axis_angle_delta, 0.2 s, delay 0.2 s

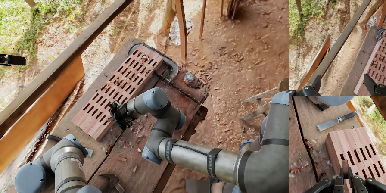R 277 143 125, -5 58 -81, 73 57 37, 14. L 371 467 413, 45 -1 -89, 2 -100 2, 88. Camera 41 0 1004, 37 1 -93, 7 -100 2

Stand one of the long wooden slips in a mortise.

right position: 3.7 3.4 3.6; rotation: -0.14 -0.71 0.69 16.0; gripper: 0.0
